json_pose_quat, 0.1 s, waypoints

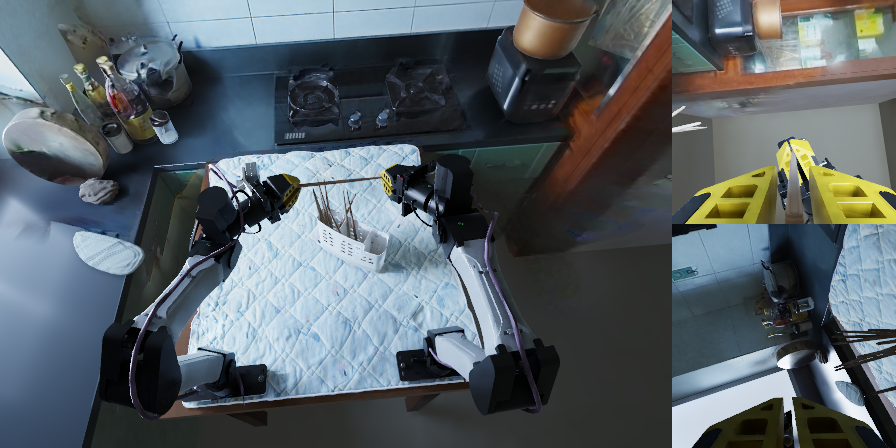R 332 -156 346, 78 56 -27, -31 -3 -95, 4. L 329 45 345, 52 -85 5, -7 2 100, 17. Camera -190 -18 958, 55 -2 -83, -8 -100 -3
{"right": {"position": [0.332, -0.156, 0.346], "rotation": [0.556, -0.678, 0.421, -0.233], "gripper": 0.004}, "left": {"position": [0.329, 0.045, 0.345], "rotation": [0.692, 0.668, 0.171, 0.215], "gripper": 0.017}}

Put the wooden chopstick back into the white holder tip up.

{"right": {"position": [0.331, -0.154, 0.346], "rotation": [0.557, -0.676, 0.422, -0.232], "gripper": 0.000}, "left": {"position": [0.326, 0.046, 0.345], "rotation": [0.693, 0.667, 0.172, 0.214], "gripper": 0.044}}
